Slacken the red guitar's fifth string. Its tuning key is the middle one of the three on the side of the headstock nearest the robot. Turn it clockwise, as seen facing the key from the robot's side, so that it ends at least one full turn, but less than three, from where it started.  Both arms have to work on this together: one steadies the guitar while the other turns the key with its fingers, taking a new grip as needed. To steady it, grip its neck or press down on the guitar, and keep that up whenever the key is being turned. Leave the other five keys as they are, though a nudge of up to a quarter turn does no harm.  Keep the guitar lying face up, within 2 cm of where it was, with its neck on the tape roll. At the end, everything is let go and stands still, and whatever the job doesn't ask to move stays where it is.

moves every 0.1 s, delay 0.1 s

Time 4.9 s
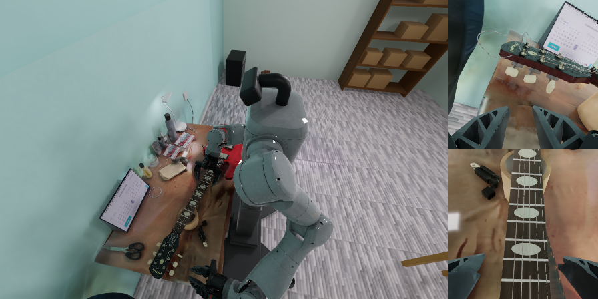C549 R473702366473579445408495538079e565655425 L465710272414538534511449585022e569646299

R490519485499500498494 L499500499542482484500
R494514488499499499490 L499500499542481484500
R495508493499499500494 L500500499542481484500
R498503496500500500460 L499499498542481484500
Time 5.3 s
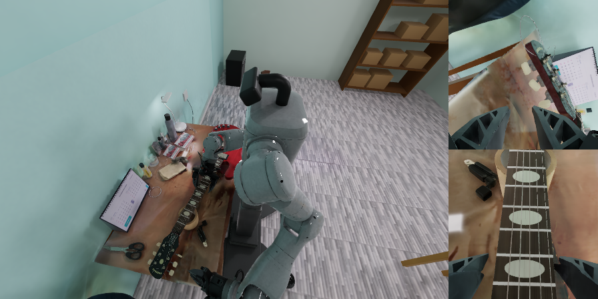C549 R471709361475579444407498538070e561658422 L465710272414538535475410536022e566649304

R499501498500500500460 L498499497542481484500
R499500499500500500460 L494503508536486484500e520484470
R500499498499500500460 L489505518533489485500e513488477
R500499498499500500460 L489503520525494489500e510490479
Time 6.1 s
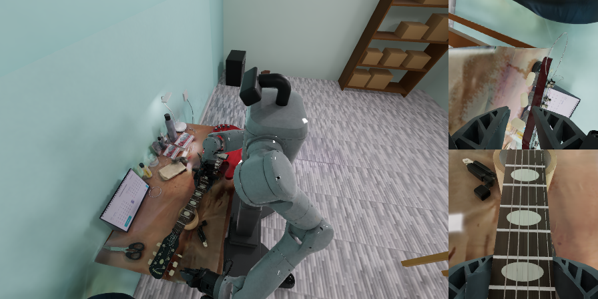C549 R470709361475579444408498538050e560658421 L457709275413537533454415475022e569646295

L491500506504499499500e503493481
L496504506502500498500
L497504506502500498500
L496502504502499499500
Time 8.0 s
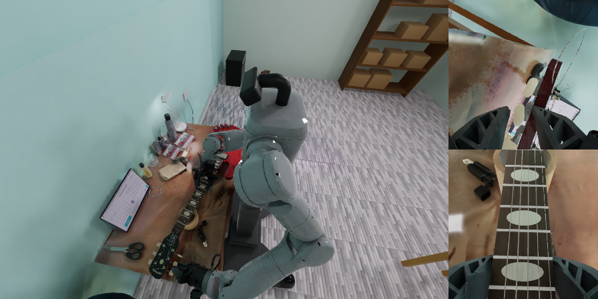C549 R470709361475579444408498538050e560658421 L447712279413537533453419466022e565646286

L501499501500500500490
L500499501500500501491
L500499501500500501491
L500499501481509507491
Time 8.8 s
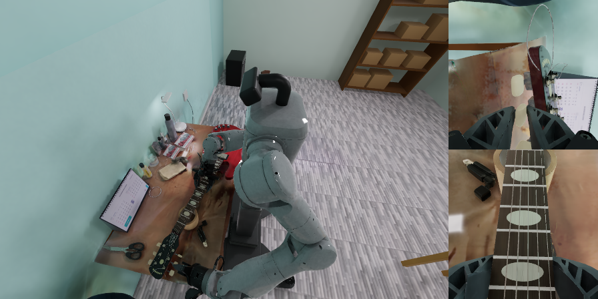C549 R470709361475579444408498538050e560658421 L447712279413538533468408521011e566644283

L501500501456520516490
L501500501456520516490
L501500501456520517491
L501500501456520517491e500495493
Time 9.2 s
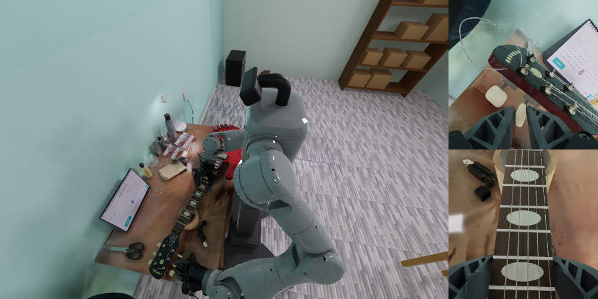C549 R470709361475579444408498538050e560658421 L447712279413538533503439579009e565640275

L501500501456520517492e500497495
L501500501456519517493
L501500501456519517493
L501500500456519516494
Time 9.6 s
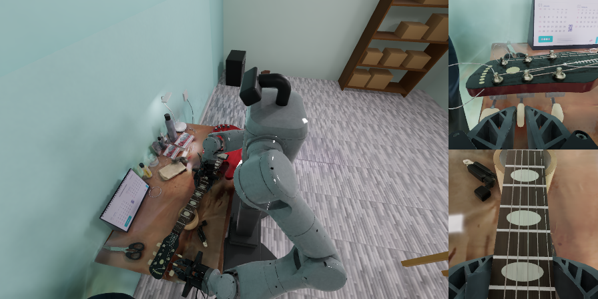C549 R470709361475579444408498538050e560658421 L447712279413537533537504593007e565638272

L501500500456519516494
L501500500456519516493
L500500500456519517492
L500500500456519517492
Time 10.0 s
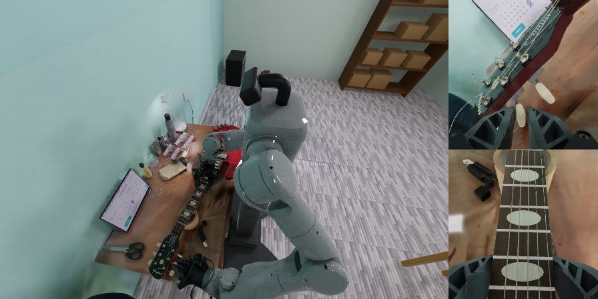C549 R470709361475579444408498538050e560658421 L448712280413538533550567555009e565637270

L500500499457519516491
L500500499471513511491
L500500499485507506490e500501500
L500500499494502502514e501502503
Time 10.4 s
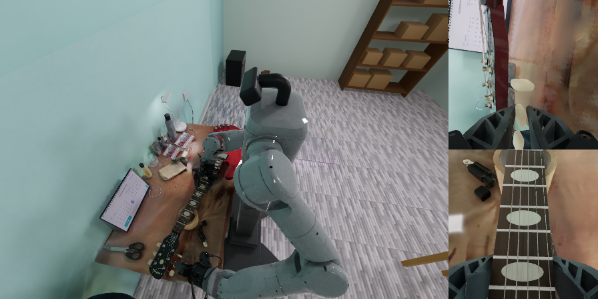C549 R470709361475579444408498538050e560658421 L448712280414538534541591503010e564637269

L499500499498500500512
L500500499500500500510
hold
hold
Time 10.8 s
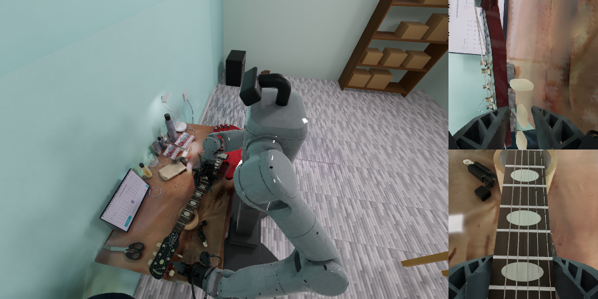C549 R470709361475579444408498538050e560658421 L448712280413537533540592500021e565637270

hold
L503500498
L506498498
L507498498
L505497499
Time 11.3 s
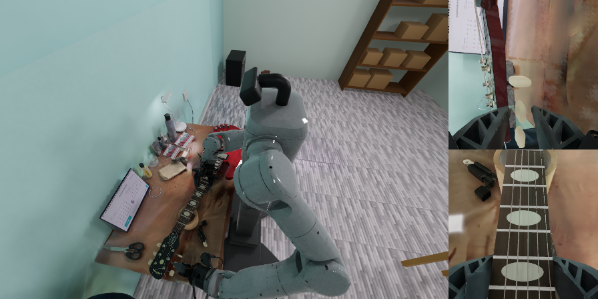C549 R470709361475579444408498538050e560658421 L449712279414538533540592500021e565636270

L505497499
L505497499
L505498499507497498500
L504498499514494495500
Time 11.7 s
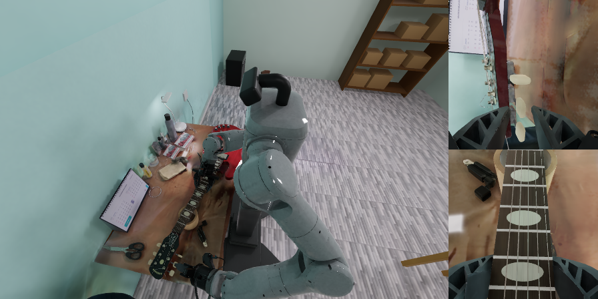C549 R470709361475579444408498538050e560658421 L451711278413538533540591502021e567635270

L502499499528488489500
L500499500539483485500
L499499501543482484500
L499498502543482485500
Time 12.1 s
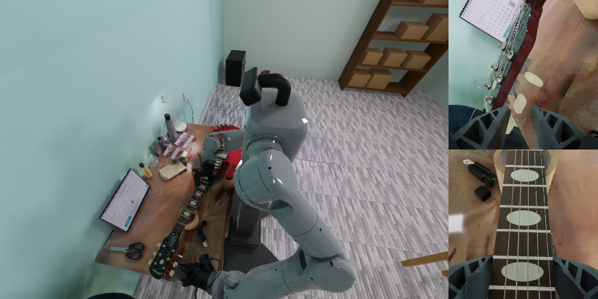C549 R470709361475579444408498538050e560658421 L452711278414538533550571549021e568635271

L500499501543482484500
L500500502543482484500
L501501502543482484500
L501500502543482484500
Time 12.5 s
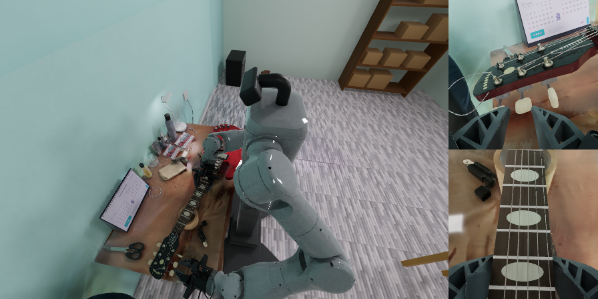C549 R470709361475579444408498538050e560658421 L451711277413538533540512591021e568635271

L500499501543482484500
L499498501543481484500
L498499500544481484500
L498498500544481485500
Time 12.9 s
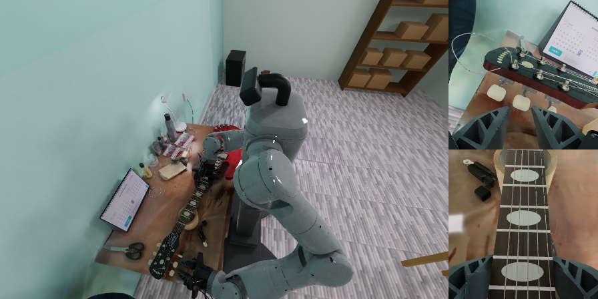C549 R470709361475579444408498538050e560658421 L452711278414538533508446584021e569637275

L498499499543481484500e500515525
L499500499543481484500e499516529
L497498497543480485500
L498499497543481484500
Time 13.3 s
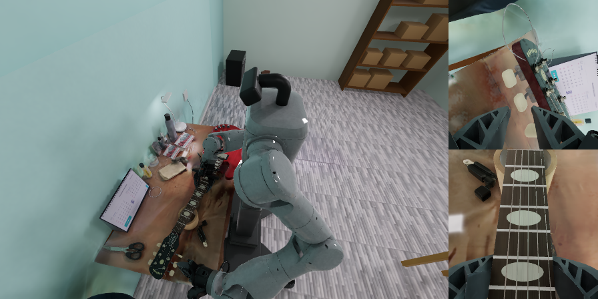C549 R470709361475579444408498538050e560658421 L452711278414538534473409531021e568642284

L498499498524489491500
L498498498505497498500
hold
hold
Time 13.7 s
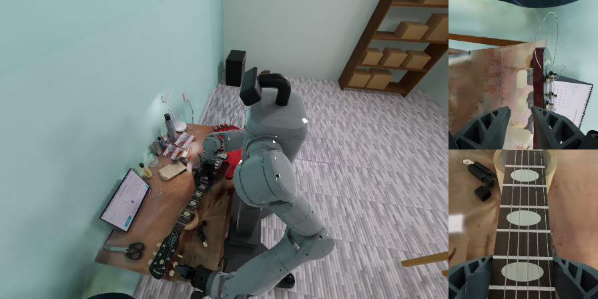C549 R470709361475579444408498538050e560658421 L452711278414538534460408500021e567646290

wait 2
L497502501
L494503502
L494503503
L495503503e499497488
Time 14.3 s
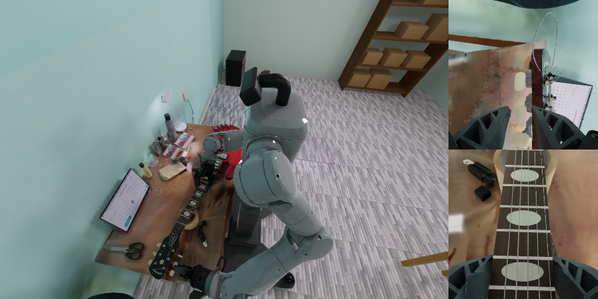C549 R470709361475579444408498538050e560658421 L450711278413538533460408500021e566646290

L495503503e499496486
L498504504
L498504504
L497503502
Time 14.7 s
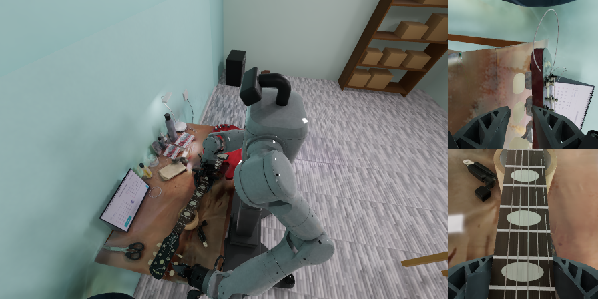C549 R470709361475579444408498538050e560658421 L448711279414538533460408501021e566646287

L497502502500500500479
L499502501500500500479e500498495
L500500501500500501490e500498495
L500500501500500500490
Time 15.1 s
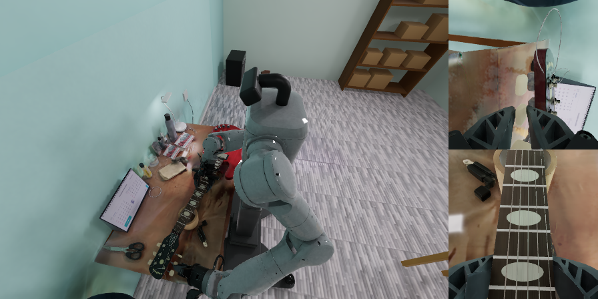C549 R470709361475579444408498538050e560658421 L448712279414538533460408500011e565646286

L500500501500500500490
L499500501482509507490
L500500501463517514490
L500500501456519516490
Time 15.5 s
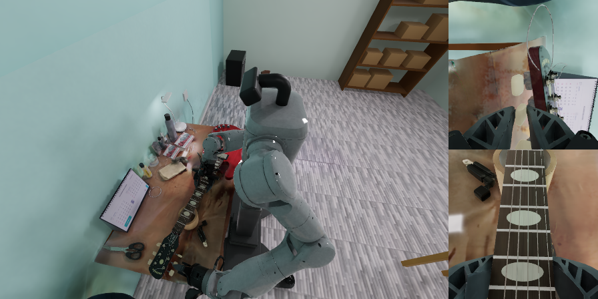C549 R470709361475579444408498538050e560658421 L447712279413538533468408520011e565645284

L501500501456519516490
L501500501457520516490
L501501501457520516491
L501501501456519516491e500495492
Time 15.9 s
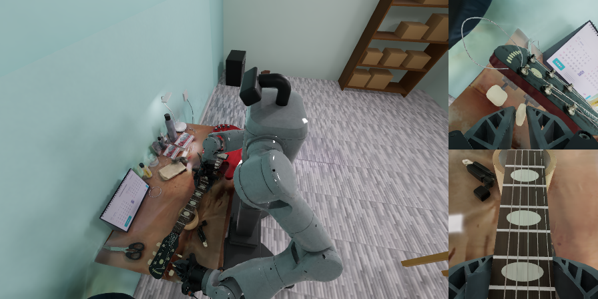C549 R470709361475579444408498538050e560658421 L447712279413538533498431573010e566641277

L501501501456519516492e500496495
L501501500457519516493
L501501500457519516493
L501501500457519516494
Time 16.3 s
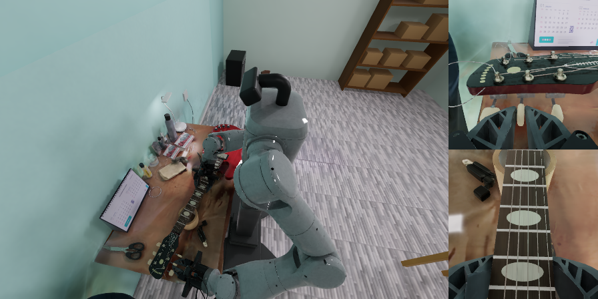C549 R470709361475579444408498538050e560658421 L447712279414538533537502593007e565639273

L501501500457519516494
L501501500457519516493
L501501499457518516492
L501500499457518517492e501502504
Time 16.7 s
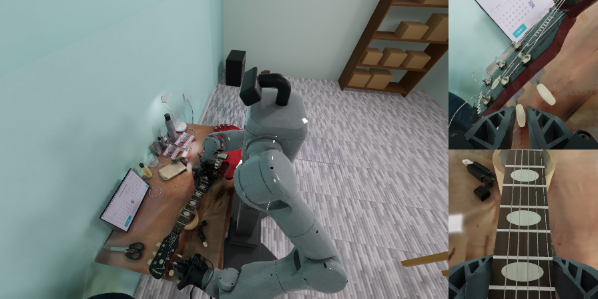C549 R470709361475579444408498538050e560658421 L447712280414538534550564558009e565638271

L501500499457519517491
L500500499457519516491
L500500499457518516490
L500500499475510510490
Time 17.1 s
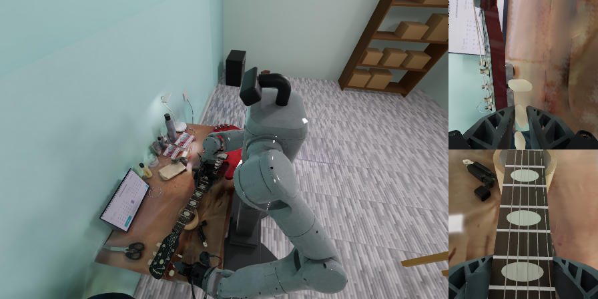C549 R470709361475579444408498538050e560658421 L448712280414538533537592491011e565638271

L500499499494503503490
hold
hold
hold
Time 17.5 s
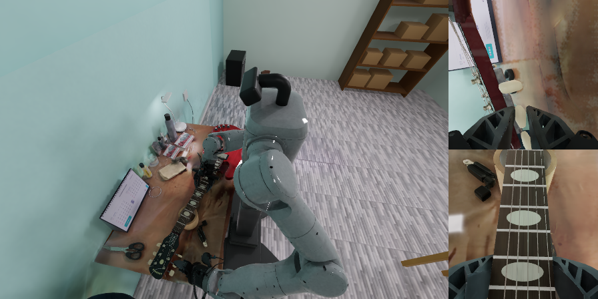C549 R470709361475579444408498538050e560658421 L448713280414538534531592477011e564637269

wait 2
L500499499500500500514
L500499499500500500512
L500500499500500500510
L501502501
L501502501
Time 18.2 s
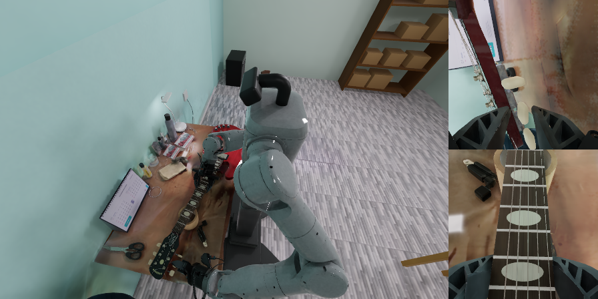C549 R470709361475579444408498538050e560658421 L447712279413537533531592477021e564637269

L501502501
R500500500500500500530 L508498498
R500500500500500500529 L515495495
R501495504501500500526 L517489493500500500506
R503490507501500500507 L516485494500499500506
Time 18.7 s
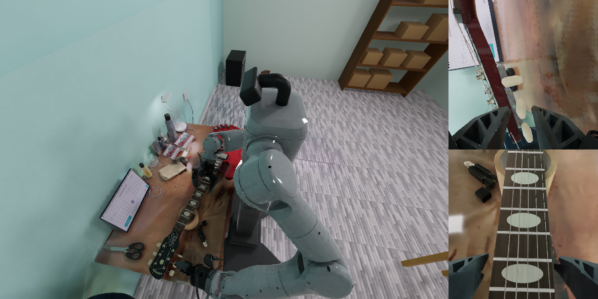C549 R470708361475578443407498538074e561658422 L451711278414537534531592477023e567634269

R506479513 L516481494500499500518
R508471518 L517479493500500500515
R505477515 L512484494499500500517
R502488509 L507491497499500500510
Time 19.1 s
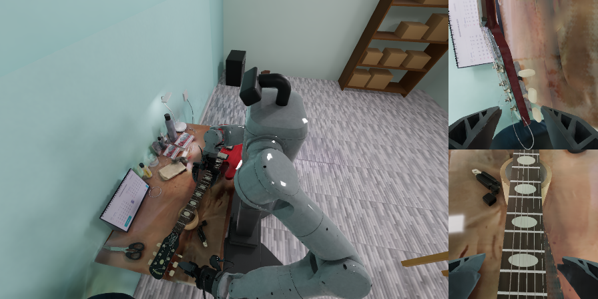C549 R472700364475578443407498537078e562657425 L457705276414537533531592477040e572628268

R503495505 L504495499500500500506
R502497505 L503497498
R502498504e499497510 L502497498
R502497504e498497511 L502496499
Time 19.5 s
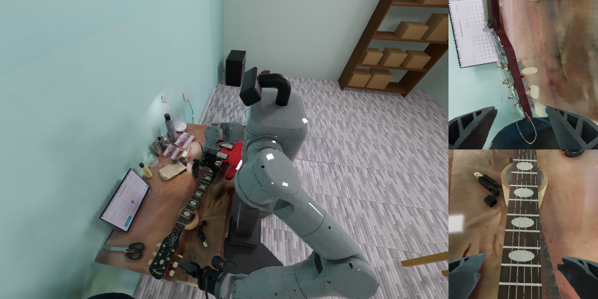C549 R473696366475578443407497538078e562656427 L459702275414538533531592477050e574625268

R502497504 L502496499
R502497503 L502496499
R501499503 L501497499
R501501503
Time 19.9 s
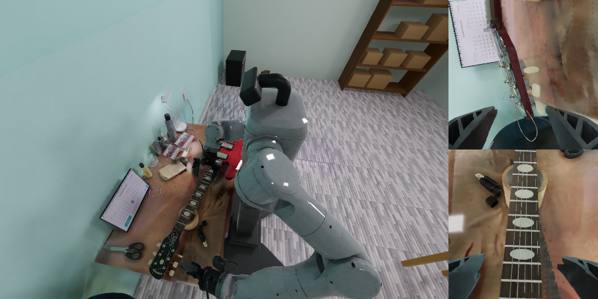C549 R473694367475578443407497537078e562655430 L460701275414538533531592477050e575624268

R501502502
R500501502
R500502502
R501502502
R500501502
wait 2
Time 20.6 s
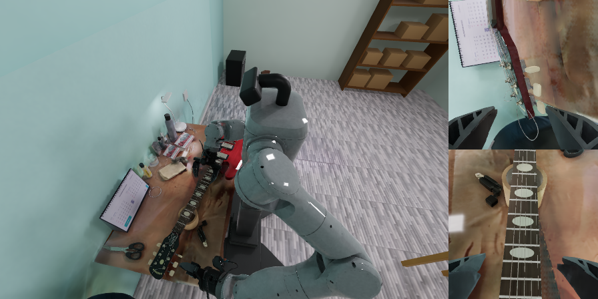C549 R473694367475579444407497538078e562655430 L460701275414538533531592477050e575624268

hold
hold
hold
hold
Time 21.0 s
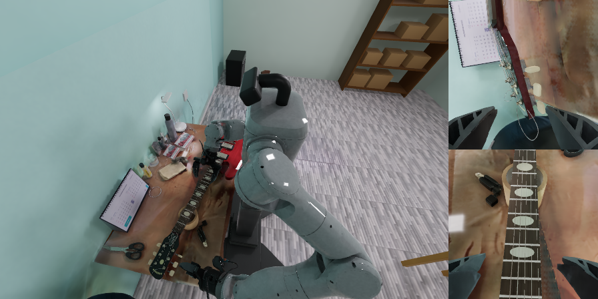C549 R473694368475579444407497538078e562655430 L460701275414538533531592477050e575624268

hold
hold
hold
hold
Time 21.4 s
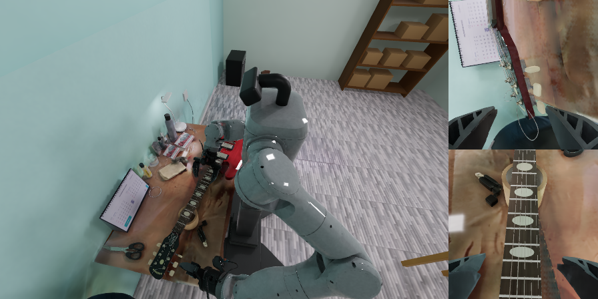C549 R473694368475579444407497538078e562655430 L460701275414538533531592477050e575624268

hold
hold
hold
hold
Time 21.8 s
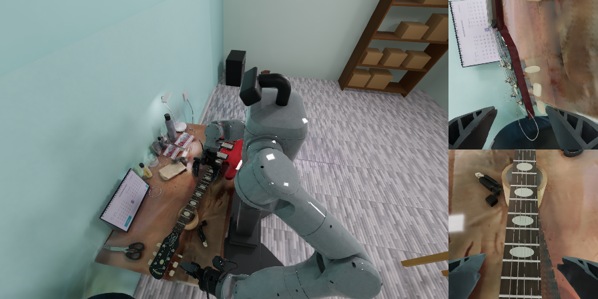C549 R473694368475579444407497538078e562655430 L460701275414538533531592477050e575624268

done
